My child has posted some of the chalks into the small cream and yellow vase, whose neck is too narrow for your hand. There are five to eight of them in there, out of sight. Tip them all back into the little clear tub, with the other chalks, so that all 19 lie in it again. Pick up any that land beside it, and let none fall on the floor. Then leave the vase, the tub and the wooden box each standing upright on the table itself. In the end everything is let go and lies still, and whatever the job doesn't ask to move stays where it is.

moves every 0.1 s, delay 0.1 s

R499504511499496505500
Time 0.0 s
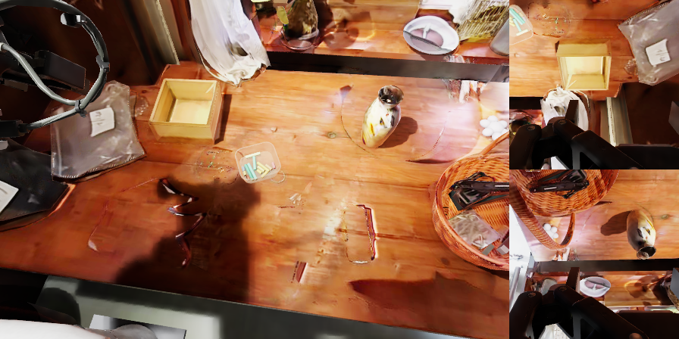C560 R590577307505587550401497515088e557536161 L424580330505588548401498514089e418538180

R498508523497491510500
R495514544493483516500
R495517562490476521500
R496521578487471521500
R498525587484469519500
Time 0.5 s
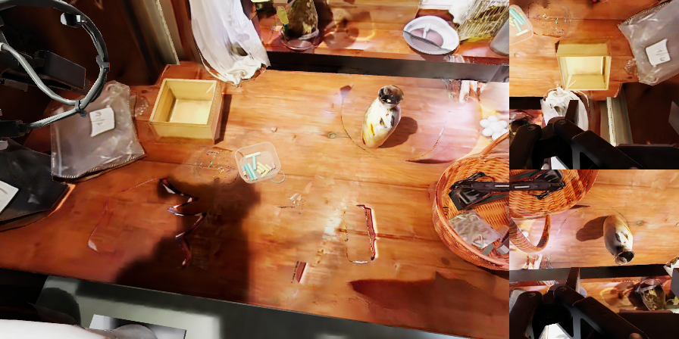C560 R587583318479588544402478496088e568526176 L424580330505588548401498514089e418538180

R500528588483466515500
R501529588484463513500
R503527582489462512500
R505526578493462511500
R506528570500461514500
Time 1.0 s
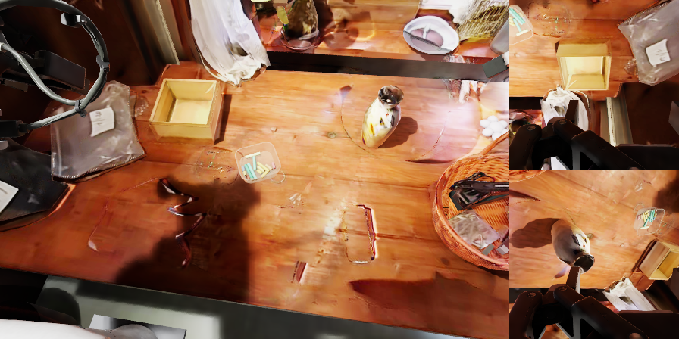C560 R585593343445582513421453462088e578514224 L424580330505588548401498514089e418538180

R505531565505461517500
R505536555512463521500
R507539547517467524500
R506535538522471528500
R505526532526474531500
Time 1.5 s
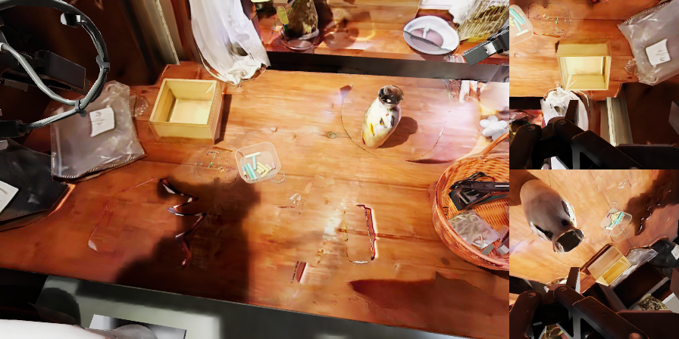C560 R583606360422563496459445427088e573526268 L424580330505588548401498514089e418538180

R502519528529478533500
R500517527531481534500
R496519524533484534500
R494522521533486533500
R492522516531489530500
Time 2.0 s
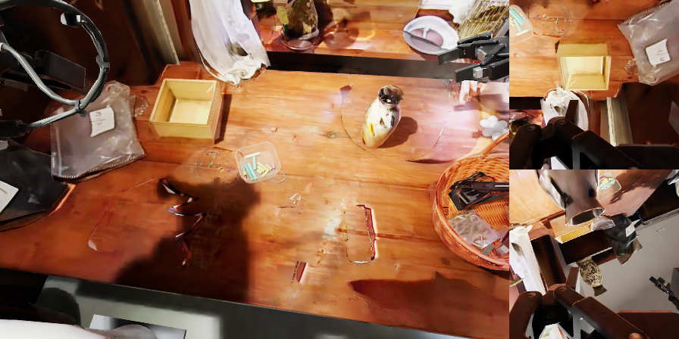C560 R581616367404528494497468405088e585546285 L424580330505588548401498514089e418538180

R491520513528492527500
R492514509523495522500
R494509507520496518500
R498500506514498512500
R502494505509498507500
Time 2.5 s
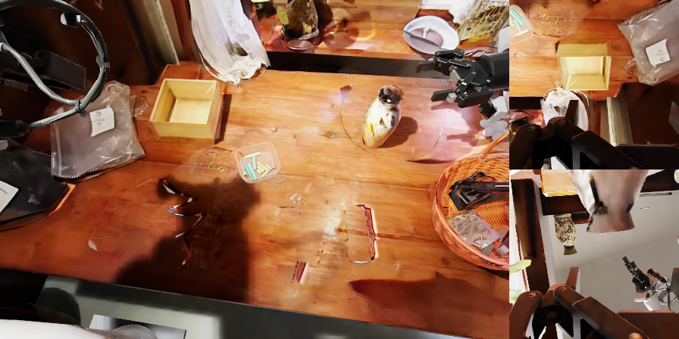C560 R577626369400504492508494400088e593561290 L424580330505588548401498514089e418538180

R504490504506499504500
R505488504505499503500
R504488504504500502500
R504490503504500503500
R503493502503500502500
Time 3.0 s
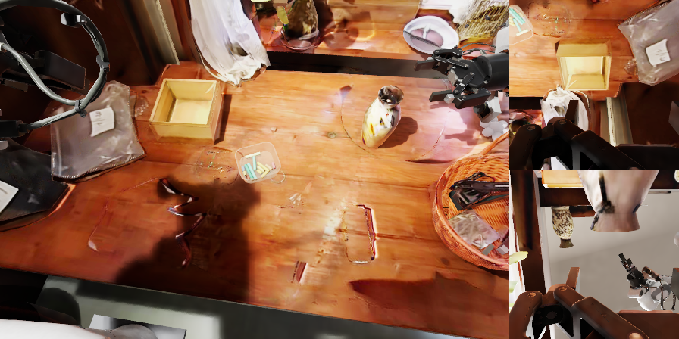C560 R577624370400503491508498400088e594563291 L424580330505588548401498514089e418538180

R502496501
hold
hold
hold
hold
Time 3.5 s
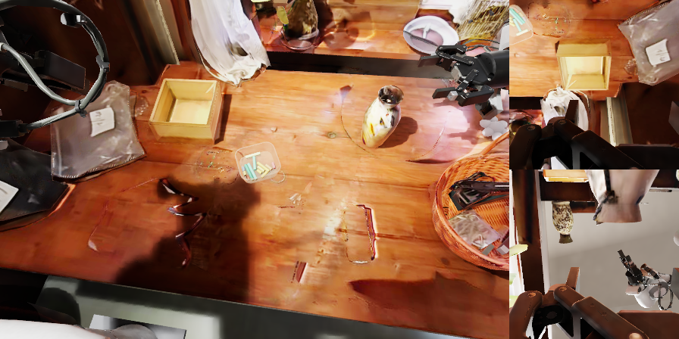C560 R578623370400502492508500400088e595564291 L424580330505588548401498514089e418538180

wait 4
R495508500
R489517500
R479529499
R471540499
R463540499
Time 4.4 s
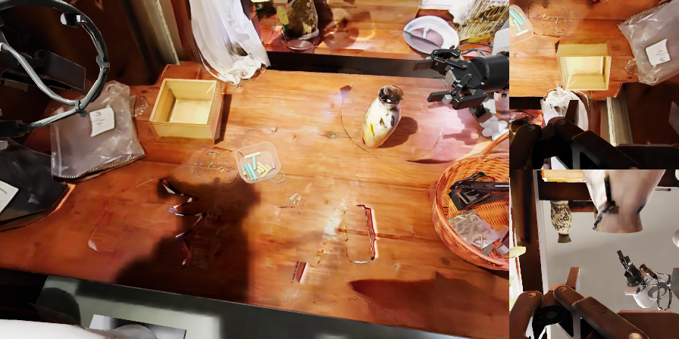C560 R575628370400500491509500400088e594565292 L424580330505588548401498514089e418538180

R459535497
R463525496
R468516496499501497500
R480509497499502497495
R489504497500502497495
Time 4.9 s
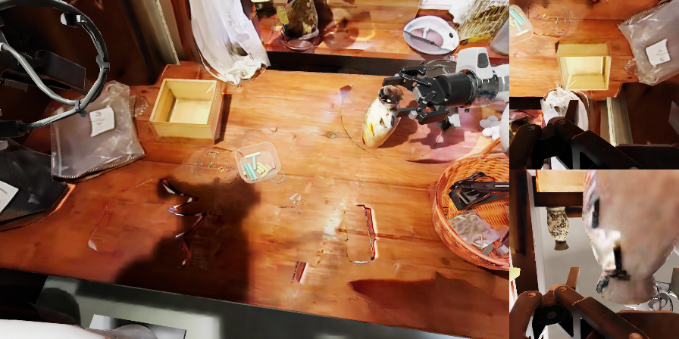C560 R562637370401499489511500401088e590568294 L424580330505588548401498514089e418538180

R496501498500503497495
R498500498500503497500
R498500498500503497500
R498500498500503497500
R498499497499502498500
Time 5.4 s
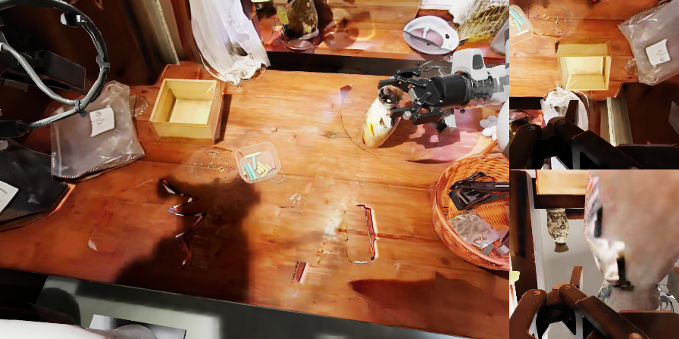C560 R562638371401500490510501401083e589567294 L424580330505588548401498514089e418538180

R497500496
R496502495
R496504495
R498504496499499499460
R500503497500499499460
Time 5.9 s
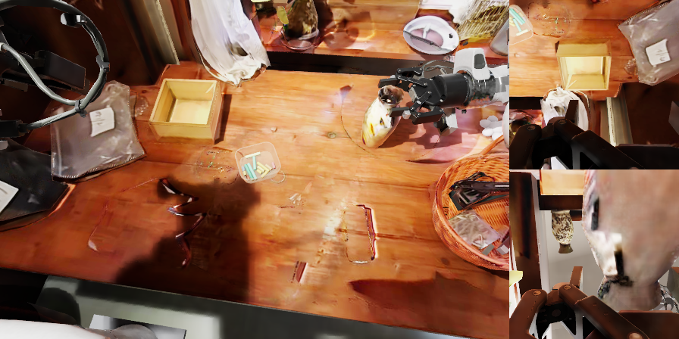C560 R561637370400501492508499400080e588564294 L424580330505588548401498514089e418538180

R501501499500499499460
R502500500500499500460
R502500501500500500460
R502500501500500500460
R502500501500500500460
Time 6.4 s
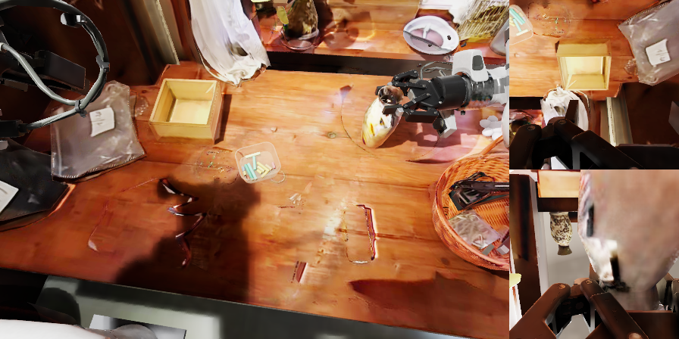C560 R561638369400502491509499400054e588564294 L424580330505588548401498514089e418538180

R502500501500500500460
hold
hold
hold
hold
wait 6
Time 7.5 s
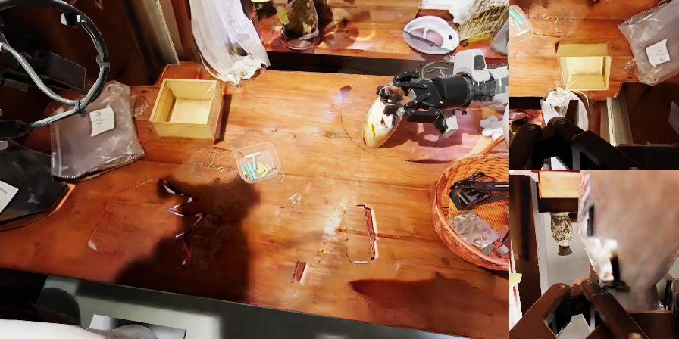C560 R561638369400502491509499400054e588563293 L424580330505588548401498514089e418538180

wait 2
R494488499497498500490
R490477497495497499490
R472472491485494495490
R455468485476490492490
R438474478469488488490
R427483473465487485490
R423494470463488482490
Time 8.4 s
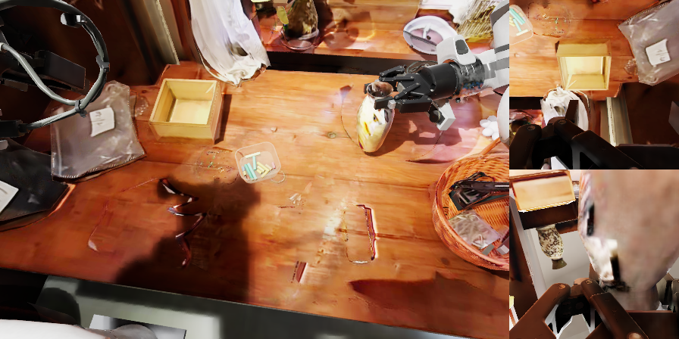C560 R551632367402507479518476405054e582559293 L424580330505588548401498514089e418538180

R425502468462489480490
R429507467463491478490
R432510466464492476490
R434512465467493474490
R435514464468493472490
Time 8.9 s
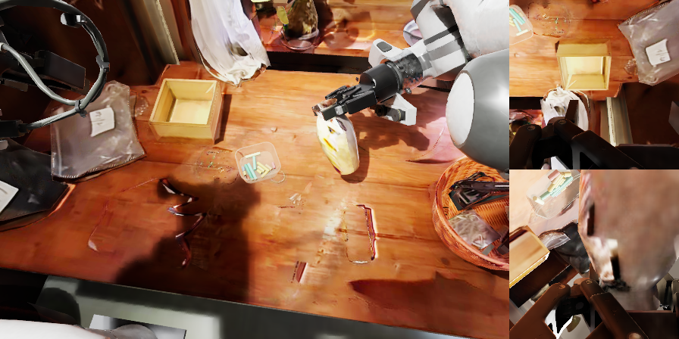C560 R520637357412519456519429432054e565555293 L424580330505588548401498514089e418538180

R437516463471495470490
R438518462472496468490
R445517464477497470490
R452515466480498473490
R465511471485500478490
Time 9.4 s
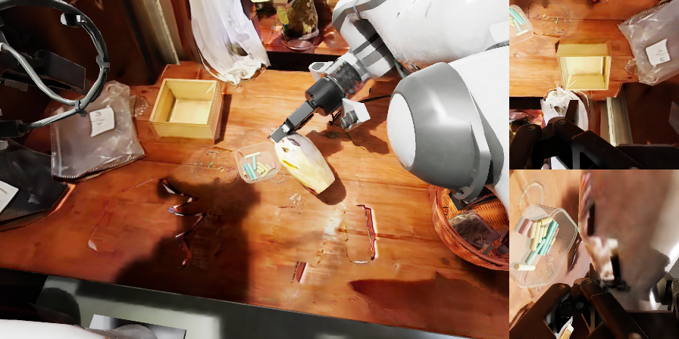C560 R496647347426533441494410457055e551554292 L424580330505588548401498514089e418538180

R475508476488501481490
R488502483491503487490
R496496488493503492490
R501493491495503496490
R503492492496503497490
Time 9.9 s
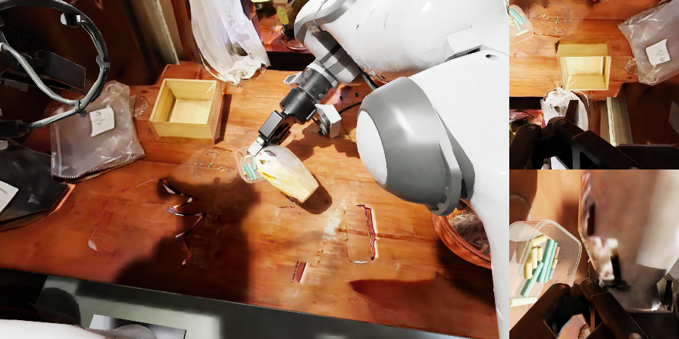C560 R489651343432538438482408465055e545554290 L424580330505588548401498514089e418538180

R502492492496503498490
R502491492496503498490
R501492493497502498490
R500493495
R500496496
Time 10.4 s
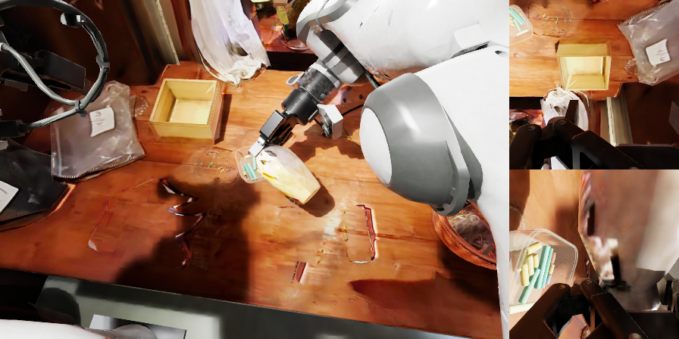C560 R490649342431537438479408468055e545552290 L424580330505588548401498514089e418538180

R499499498
R499502499
R498503500
R498503501
R498502502
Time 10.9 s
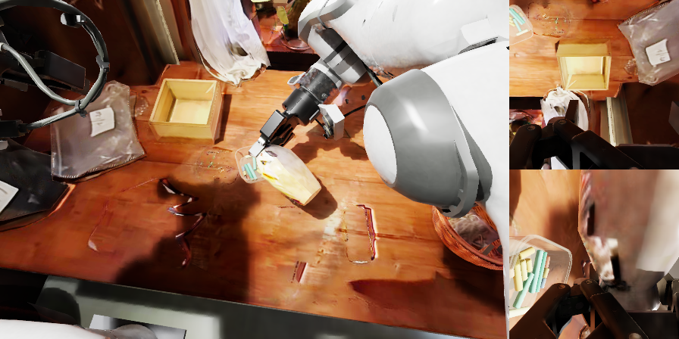C560 R490649340431537438479408468055e545551289 L424580330505588548401498514089e418538180

R499502502
R500501503
R500501503
R500501502
R499501502
R499501502
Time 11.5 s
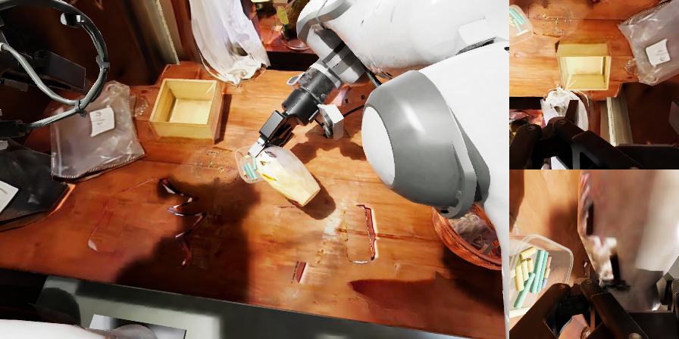C560 R490649341431538438478408468054e545551289 L424580330505588548401498514089e418538180

R499501502
R499501502
R499501502
R499504502496502496490
R499507501492505492490
R500511500486509485490
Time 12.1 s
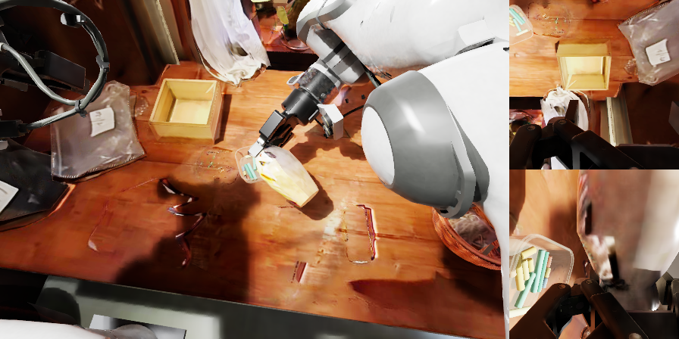C560 R490649341431538438476408471054e545551289 L424580330505588548401498514089e418538180

R500515499481512480490
R500515499480513478490
R499514498480513479490
R498512499481513480490
R497510499481513481490
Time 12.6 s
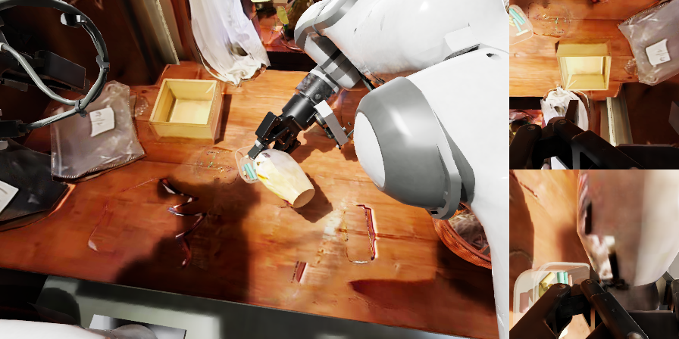C560 R490654341432540439451413497054e544553290 L424580330505588548401498514089e418538180

R497509500480512482490
R496509500480512482490
R496508502479512483490
R496507503479512484490
R496506504478511486490
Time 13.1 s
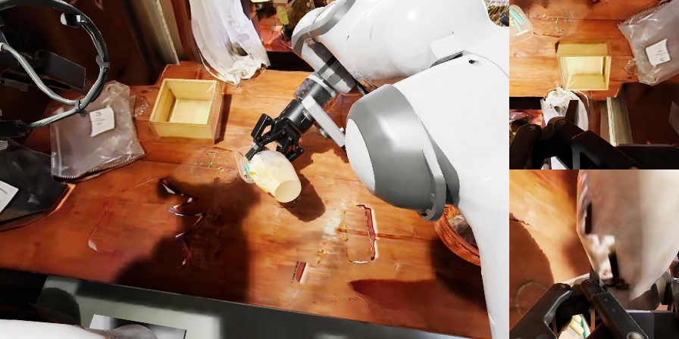C560 R489658341431540439436428525054e542555291 L424580330505588548401498514089e418538180

R496505504476510487490
R496502504475509489490
R497501505474509490490
R498499506473508491490
R499497507472508492490
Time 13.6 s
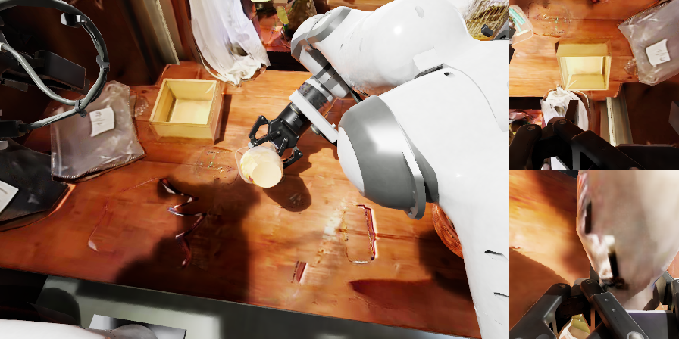C560 R487660342430534437430450551054e542562293 L424580330505588548401498514089e418538180

R499496508472507492490
R499495508472507493490
R498494508472506493490
R497494508472506492490
R497493509472505491490
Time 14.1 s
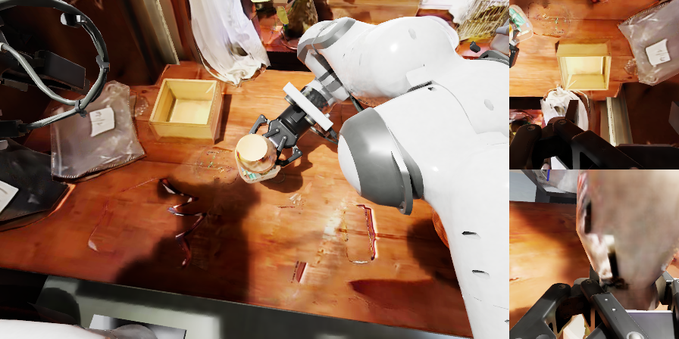C560 R487661344427522435432478570054e545571297 L424580330505588548401498514089e418538180

R497493509472504491490
R497493508475503492490
R498493507477503492490
R499493505484502496490
R500493504490501499490
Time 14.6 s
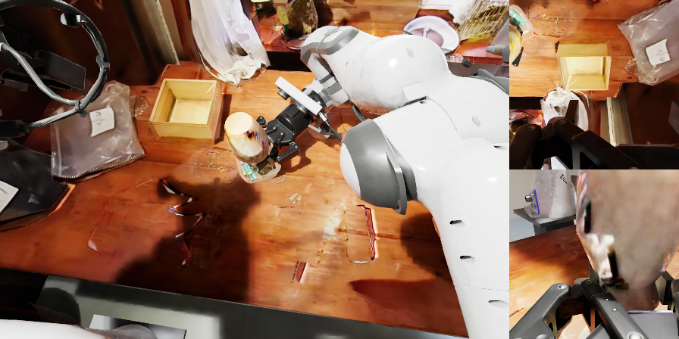C560 R486661346426514434435507575054e547578299 L424580330505588548401498514089e418538180

R501492502494500501490
R501492502495500502490
R501491501496500502490
R501492501496500503490
R501494501497500503490
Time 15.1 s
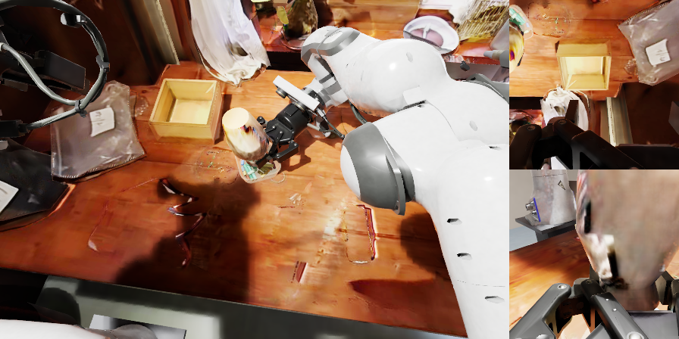C560 R485660347426512434435511575054e548580300 L424580330505588548401498514089e418538180

R501497501
hold
hold
hold
hold
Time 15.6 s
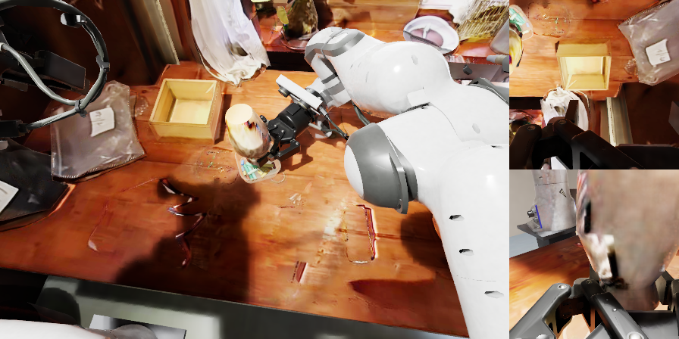C560 R486659347426509434435510575054e549582300 L424580330505588548401498514089e418538180

hold
hold
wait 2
R501497498507499503490
R502493496513499506490
R503488494524497513490
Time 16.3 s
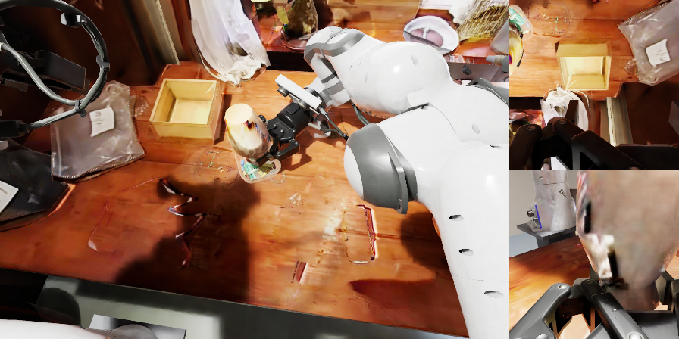C560 R486659347426509434434508575054e549581300 L424580330505588548401498514089e418538180

R505483492531496517490
R508481490537495520490
R511480488540494522490
R513479487541493523490
R514480487541493524490
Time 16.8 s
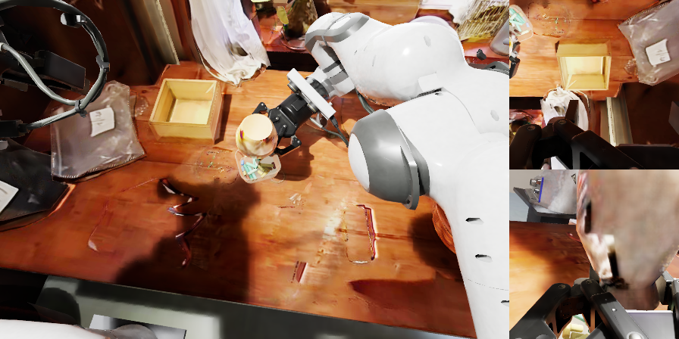C560 R487651348426515435435458564054e549572298 L424580330505588548401498514089e418538180

R516481488540493525490
R517481489540493526490
R521481492539494528490
R524481495537495529490
R527481499536496531490
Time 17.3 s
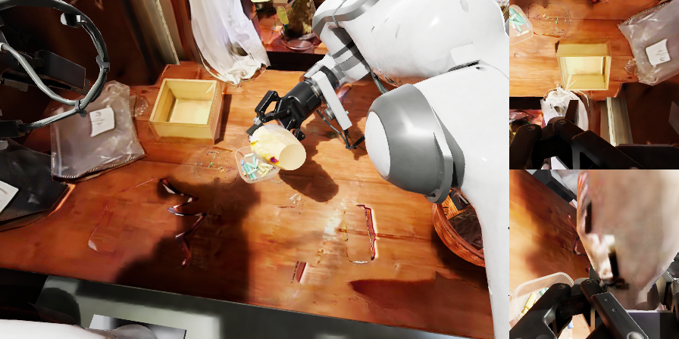C560 R492643348425520437455415528054e552562296 L424580330505588548401498514089e418538180

R529482501536497532490
R528484502536497532490
R527484501536497531490
R525484499536497530490
R524484498536497530490
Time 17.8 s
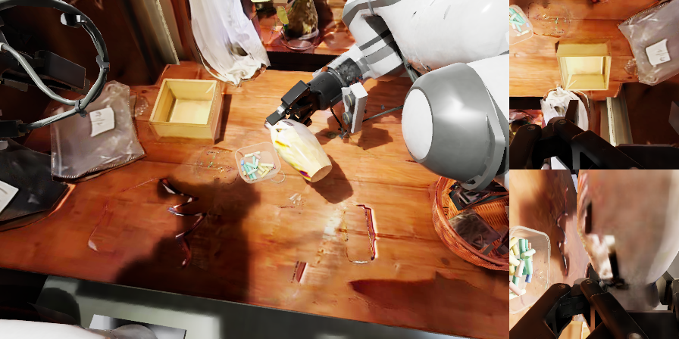C560 R501638353418514444493401485054e560559295 L424580330505588548401498514089e418538180

R522484497537497530490
R521485497538497529490
R520486497539497529490
R520487497539498528490
R520488497540498528490
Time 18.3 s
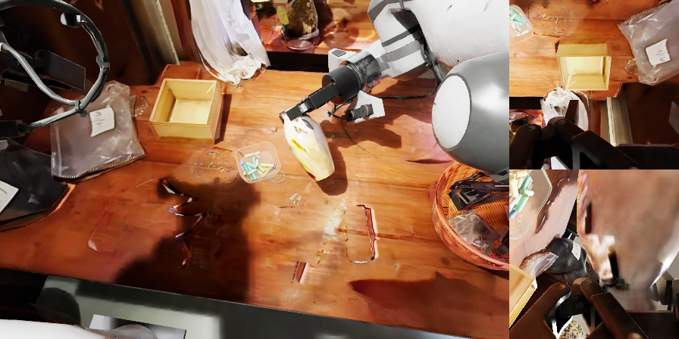C560 R508633356415508449527423443054e567559295 L424580330505588548401498514089e418538180

R519489498540499527490
R519493498540499526490
R518497498540500526490
R516504497536500523490
R514510496532500520490
